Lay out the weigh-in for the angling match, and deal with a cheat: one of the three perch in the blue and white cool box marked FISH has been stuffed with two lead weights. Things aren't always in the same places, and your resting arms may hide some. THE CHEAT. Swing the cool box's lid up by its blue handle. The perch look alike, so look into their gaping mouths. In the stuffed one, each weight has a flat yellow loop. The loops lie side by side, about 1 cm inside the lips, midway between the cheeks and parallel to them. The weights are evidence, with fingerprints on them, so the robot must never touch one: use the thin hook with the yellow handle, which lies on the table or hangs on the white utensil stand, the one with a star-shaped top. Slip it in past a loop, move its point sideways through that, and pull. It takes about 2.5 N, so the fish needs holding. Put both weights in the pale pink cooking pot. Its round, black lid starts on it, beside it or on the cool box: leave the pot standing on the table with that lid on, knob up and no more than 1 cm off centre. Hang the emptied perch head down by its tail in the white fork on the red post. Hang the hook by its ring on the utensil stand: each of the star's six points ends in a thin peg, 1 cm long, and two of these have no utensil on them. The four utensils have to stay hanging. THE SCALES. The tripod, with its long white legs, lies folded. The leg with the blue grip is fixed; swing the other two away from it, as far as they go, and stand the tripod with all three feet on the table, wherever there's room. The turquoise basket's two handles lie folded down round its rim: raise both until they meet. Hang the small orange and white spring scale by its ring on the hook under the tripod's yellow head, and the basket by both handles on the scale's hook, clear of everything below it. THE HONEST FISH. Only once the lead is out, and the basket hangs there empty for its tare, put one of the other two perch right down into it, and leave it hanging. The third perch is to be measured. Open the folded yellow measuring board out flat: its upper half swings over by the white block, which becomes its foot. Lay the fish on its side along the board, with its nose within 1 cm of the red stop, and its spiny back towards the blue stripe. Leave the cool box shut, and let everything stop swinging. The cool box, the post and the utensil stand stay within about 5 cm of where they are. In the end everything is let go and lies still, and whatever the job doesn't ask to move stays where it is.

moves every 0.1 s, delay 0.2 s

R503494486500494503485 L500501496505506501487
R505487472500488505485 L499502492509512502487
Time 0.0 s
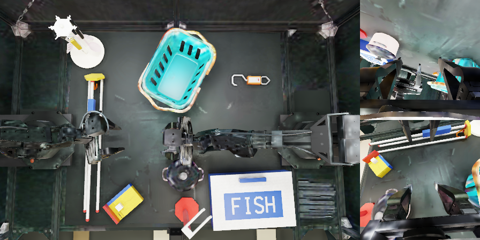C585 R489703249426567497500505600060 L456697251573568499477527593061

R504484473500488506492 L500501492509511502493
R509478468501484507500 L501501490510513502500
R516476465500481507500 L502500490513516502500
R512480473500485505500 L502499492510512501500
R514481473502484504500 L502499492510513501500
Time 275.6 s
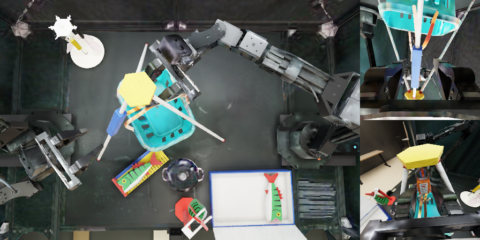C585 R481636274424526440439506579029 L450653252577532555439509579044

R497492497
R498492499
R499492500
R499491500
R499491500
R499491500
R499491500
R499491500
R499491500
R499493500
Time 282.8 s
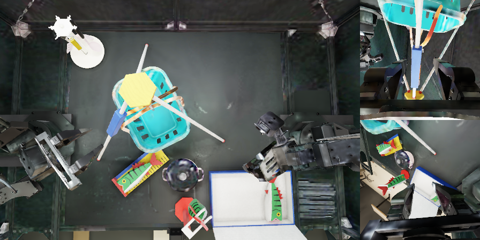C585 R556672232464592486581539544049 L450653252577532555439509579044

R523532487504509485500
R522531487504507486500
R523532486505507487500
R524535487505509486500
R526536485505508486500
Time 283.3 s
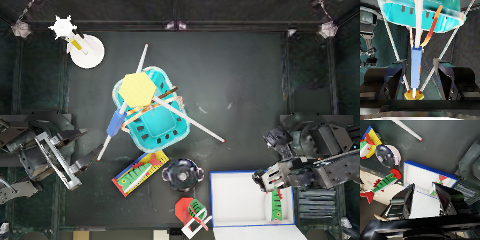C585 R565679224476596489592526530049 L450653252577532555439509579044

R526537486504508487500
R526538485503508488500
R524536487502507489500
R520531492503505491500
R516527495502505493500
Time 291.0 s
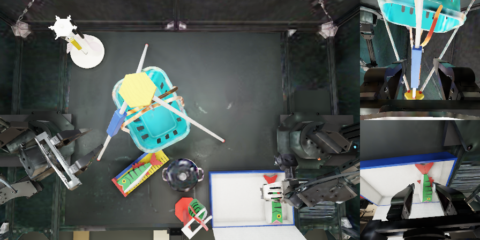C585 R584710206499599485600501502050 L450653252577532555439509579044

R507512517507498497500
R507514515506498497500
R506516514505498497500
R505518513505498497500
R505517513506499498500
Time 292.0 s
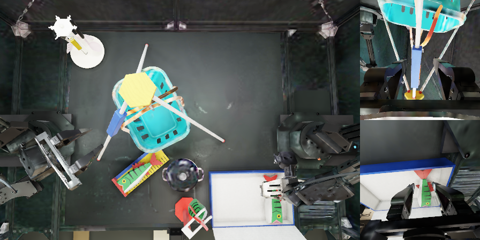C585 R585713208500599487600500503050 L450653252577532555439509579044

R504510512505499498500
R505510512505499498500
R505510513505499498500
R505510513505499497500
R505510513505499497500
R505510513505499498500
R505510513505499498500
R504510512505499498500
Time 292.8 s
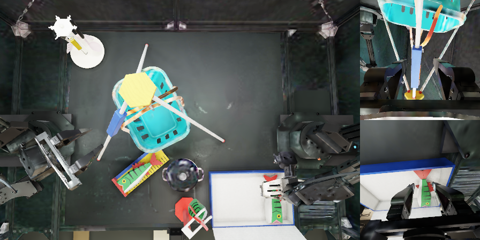C585 R586713208501599487600500504050 L450653252577532555439509579044

R504515515505499498494
R504518517505498498494
R505519518506499498500
R506519516506499497495
R506519515505499497500
R506517514505499497500
R506517514505499497500
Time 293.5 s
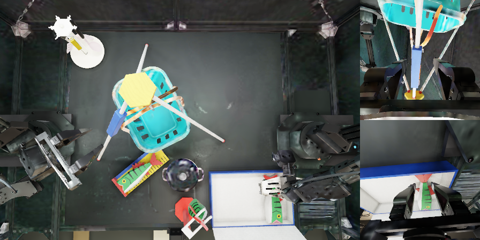C585 R585716209500599488600500504040 L450653252577532555439509579044

R506518514505498497500
R506517514505498498500
R506514514505499498500
R507512514505499497500
R507511514505499497500
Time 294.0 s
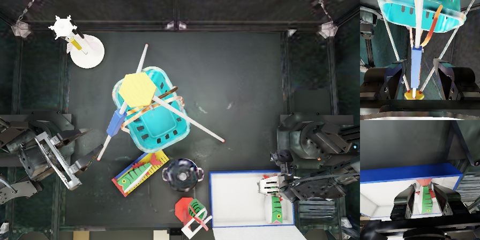C585 R585719209500599487600500504040 L450653252577532555439509579044

R506510514505499497500
R506510514505499497500
R506510514505499497500
R507510513505498497500
R507510513505498497500
R506510513505499497500
R506510513505499498500
R506510513505498498500
R507510513505498497500
R507510514505498497500
R507510513505498497500
R507510513505498497500
R507510514505499497500
R507510513505499497500
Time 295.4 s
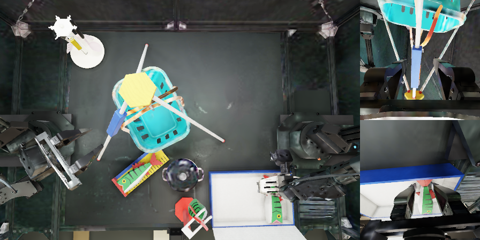C585 R585719209500599487600500503040 L450653252577532555439509579044

R508510513505499497492
R509511512505499497492
R509511512505498497471
R508510512505498497475
R508510512505498498487
R508510512505498498489
R508510512505498497489
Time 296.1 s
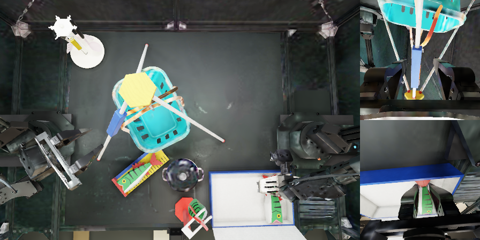C585 R585719210500599487600500503019 L450653252577532555439509579044

R508510512505498497489
R508503512505498497490
R508497512505498497490
R507487510505498498490
R504481508504498499490
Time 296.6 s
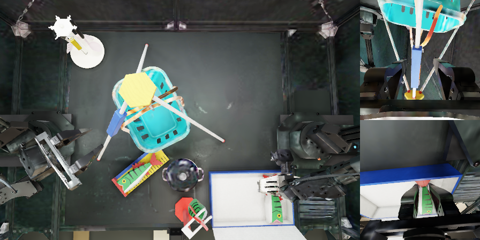C585 R586718210501599488600499502019 L450653252577532555439509579044

R503476507504497499490
R502473507504497499490
R502471507504498499490
R501470506504498499490
R501483506504498499490
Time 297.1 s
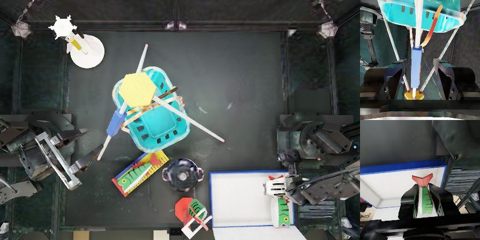C585 R587705210502599488600499503019 L450653252577532555439509579044

R501496506504498499490
R500504506504499499490
R500506506504499499490
R500506506504499499490
R500506506504499499490
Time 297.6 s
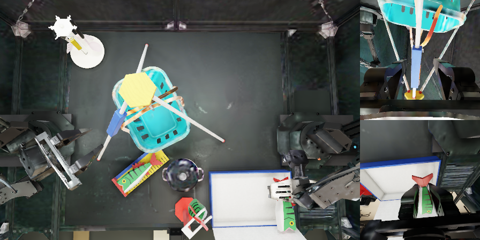C585 R587699210502599488600498503019 L450653252577532555439509579044

R500506506504499500490
R500507506504499499490
R500507506504498499490
R500507507504498499490
R500507506504498499490
R500507506504498500490
R500507506504498499490
R490490509506494499490
R481474512507489499490
R472465515509486499490
R467464516509486499490
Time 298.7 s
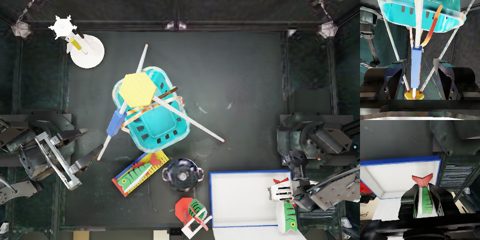C585 R585694210503599490599498510019 L450653252577532555439509579044

R463468516510485500490
R459471516510485500490
R456473516510485500490
R455474517510485500490
R470486514508472500490
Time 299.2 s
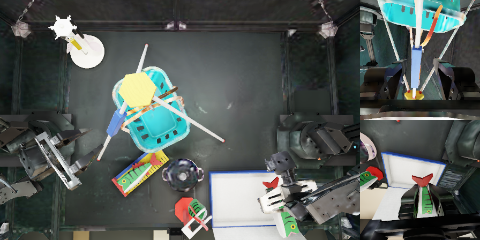C585 R569677213502600498594499534019 L450653252577532555439509579044

R485498510506458499490
R493505508504451498490
R496507507504450498490
R496507507504450498490
R496506507504450498490
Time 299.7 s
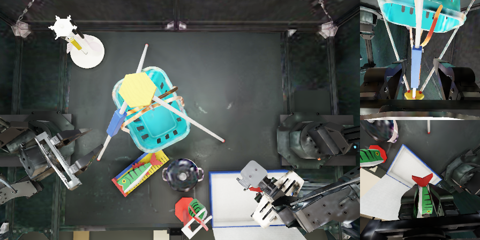C585 R562672215501600501554498584019 L450653252577532555439509579044

R496506506504451498490
R496506506504450498490
R496507506503450498490
R496507506503450498490
R497507506503450498490
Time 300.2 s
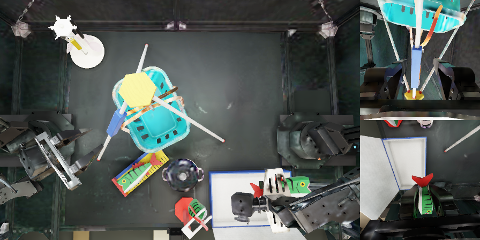C585 R562672216502600502476499597019 L450653252577532555439509579044

R497507505503450498490
R496507505503450498490
R497507505503450498490
R497507505503450498490
R497506505503450498490
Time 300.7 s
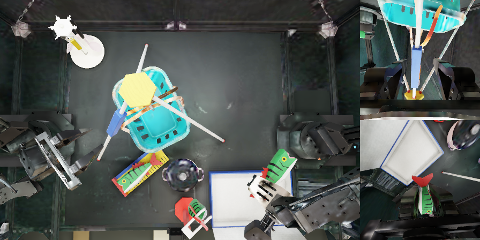C585 R562672216502600502412501548019 L450653252577532555439509579044

R497507505503449498490
R498506505503449498490
R498507505503450498490
R498507505503450498490
R484504508503467498490
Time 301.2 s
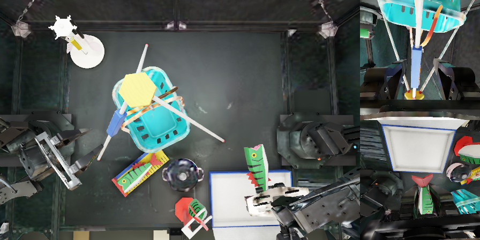C585 R561672216502600501405502467019 L450653252577532555439509579044

R470502511503484499490
R465502513504495499490
R462502515504497498490
R460501514504496498490
R463502514503496498490
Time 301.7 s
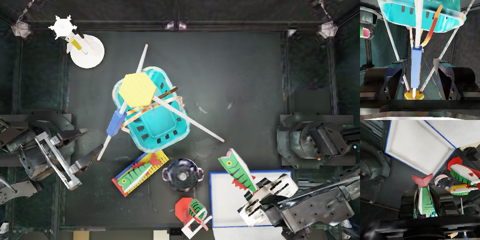C585 R551670217501600501421502439019 L450653252577532555439509579044

R463502516503497498490
R461502516503496498490
R464503516503497498490
R463504519504498499490
R462506521504500499490
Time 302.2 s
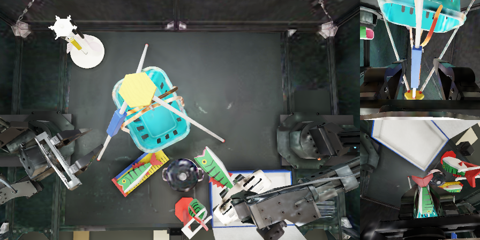C585 R535668220501600501425502434019 L450653252577532555439509579044

R468507520504500499490
R468509523504501499490
R466510525505502499490
R471510524504502499490
R470510525505504500490
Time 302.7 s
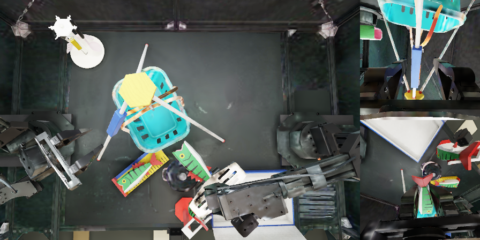C585 R520668225500600503425502434019 L450653252577532555439509579044

R468510526506505500490
R474510523505504500490
R476511525507508501490
R474510526509511502490
R474511527510513502490
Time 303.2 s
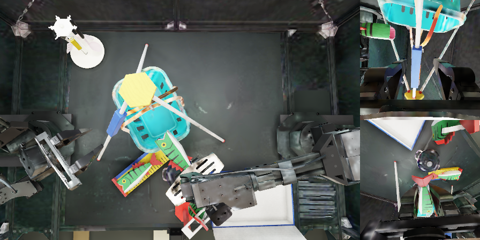C585 R509670231498600507422503438019 L450653252577532555439509579044

R477510527509513502490
R482510524508511502490
R489507519506507501490
R491506517506506500490
R491506517506506500490
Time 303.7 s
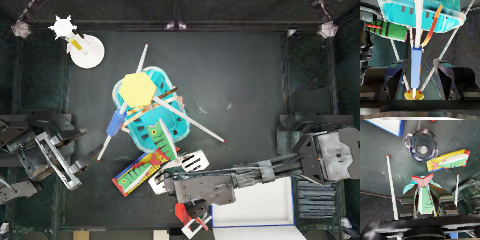C585 R499673237495599516413504452019 L450653252577532555439509579044

R491506517505506500490
R492506517505505500490
R493505516505505500490
R494506516505505500490
R494506516505505500490
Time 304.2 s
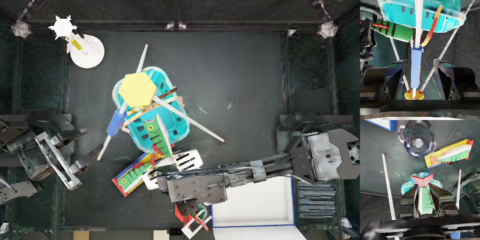C585 R495674240494598521409503458019 L450653252577532555439509579044

R495504515505505500490
R497504513504503499490
R499504512503502499490
R500504511503501498490
R500503511503501499490
